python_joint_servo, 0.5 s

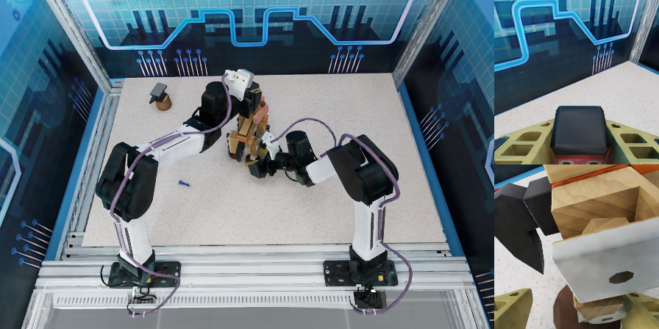R joints 26 116 46 41 -37 -6, 362 -7 46, 34 86 -38, 87 -44 -22, 64. L joints -32 109 76 22 5 -1, 487 -10 239, 79 -59 -19, -59 -81 4, 32. Camera -165 -2 933, 49 1 -87, -1 -100 -2
right.servo_j([0.458, 2.026, 0.809, 0.710, -0.654, -0.105])
right.gripper.move(0.064)
left.servo_j([-0.559, 1.894, 1.319, 0.388, 0.090, -0.015])
left.gripper.move(0.032)

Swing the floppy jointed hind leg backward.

right.servo_j([0.503, 1.885, 0.769, 0.600, -0.624, 0.333])
left.servo_j([-0.559, 1.894, 1.319, 0.386, 0.090, -0.015])
left.gripper.move(0.017)
